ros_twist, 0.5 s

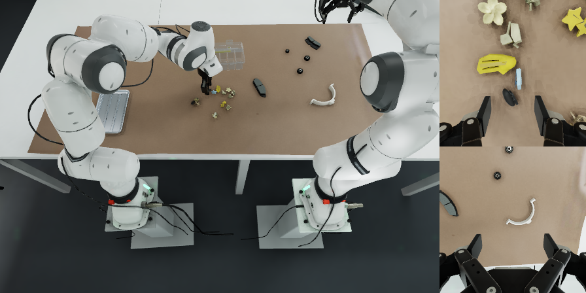R 520 -410 337, -6 -6 -100, -3 -100 6, 87. L 471 81 21, -1 -1 -100, -98 18 1, 53. Camera -302 3 987, 43 2 -90, 1 -100 -2

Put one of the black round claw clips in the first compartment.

right_twist: {linear: {x: 0.000, y: 0.000, z: 0.000}, angular: {x: 0.00, y: 0.00, z: 0.00}}
right_gripper: {position: 0.088}
left_twist: {linear: {x: 0.000, y: 0.001, z: -0.001}, angular: {x: 0.00, y: 0.00, z: 0.00}}
left_gripper: {position: 0.054}
